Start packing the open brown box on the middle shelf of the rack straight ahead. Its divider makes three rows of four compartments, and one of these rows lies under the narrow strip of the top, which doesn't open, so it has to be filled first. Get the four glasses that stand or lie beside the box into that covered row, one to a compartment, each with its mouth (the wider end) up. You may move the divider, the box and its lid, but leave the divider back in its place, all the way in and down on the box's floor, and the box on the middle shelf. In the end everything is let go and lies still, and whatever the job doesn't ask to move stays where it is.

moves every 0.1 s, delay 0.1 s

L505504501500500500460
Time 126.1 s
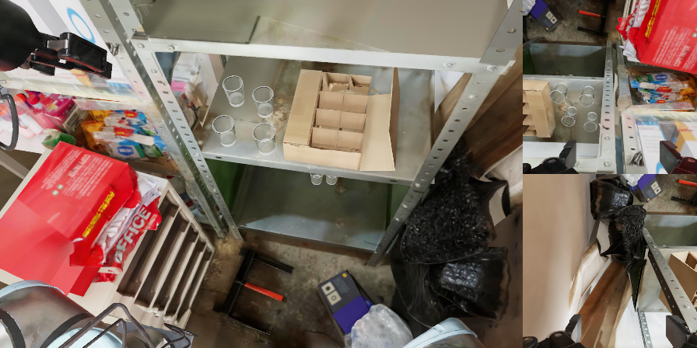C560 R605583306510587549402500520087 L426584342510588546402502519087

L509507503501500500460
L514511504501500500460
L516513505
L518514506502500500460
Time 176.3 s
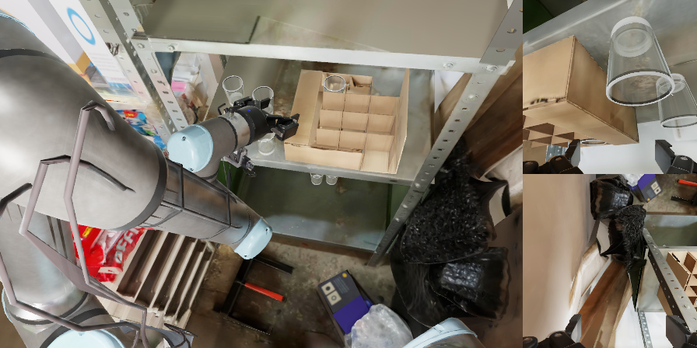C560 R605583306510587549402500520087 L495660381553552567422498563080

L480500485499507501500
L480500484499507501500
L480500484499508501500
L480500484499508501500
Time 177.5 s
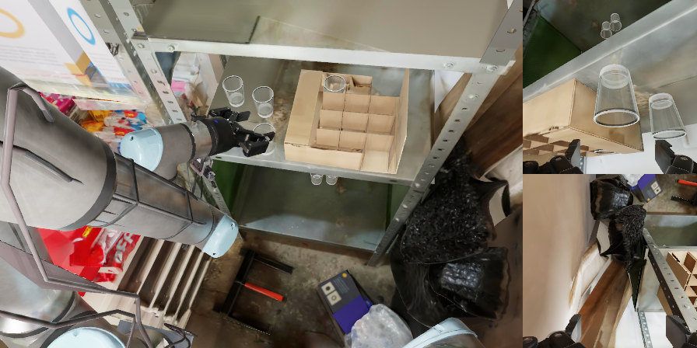C560 R605583306510587549402500520087 L483661371562556555434499575080

L491500493499503500500
L491500494499503501500
L492500494
L492500495500503501500
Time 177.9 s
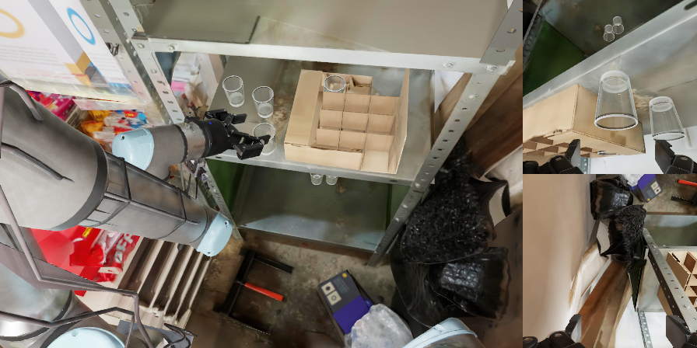C560 R605583306510587549402500520087 L481661369563556553436499577080

L493500495
L494500495
L494499496500502500500
L495499496
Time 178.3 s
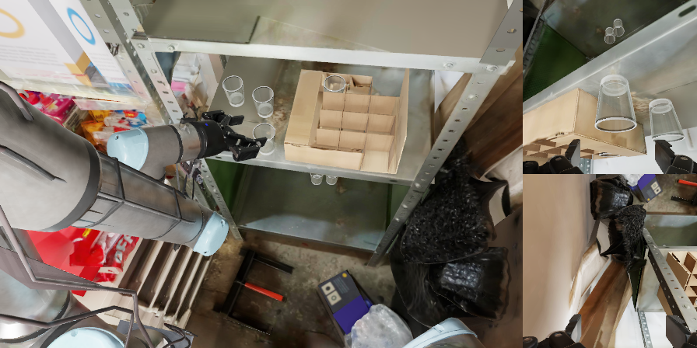C560 R605583306510587549402500520087 L479661368564557552438499578080

L495499497
L495500497499502500500
L496500497
L496500497
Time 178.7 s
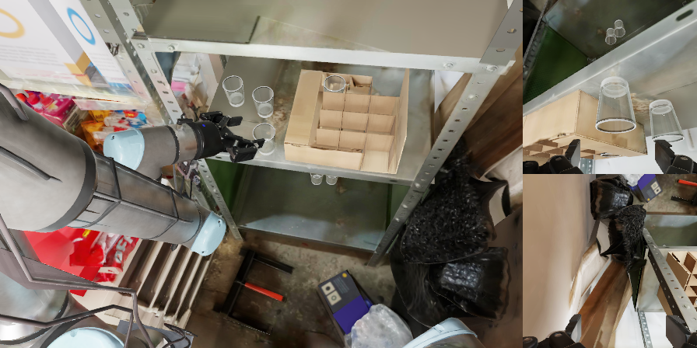C560 R605583306510587549402500520087 L478661367565557551439500579080

L496500497
L496500497
L496500497500501500500
L496499497
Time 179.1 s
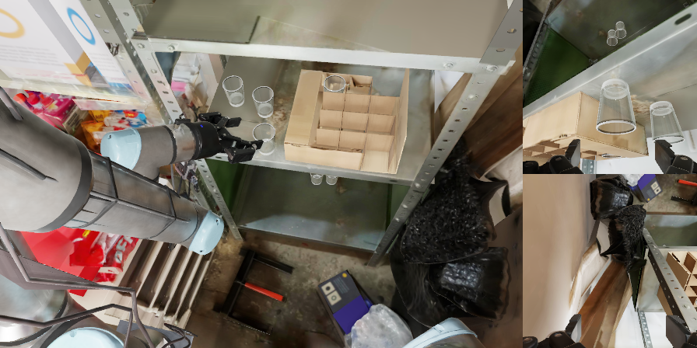C560 R605583306510587549402500520087 L478661367565557550439500579080

L496499497500502501500
L496499497
L496500498
L497500499
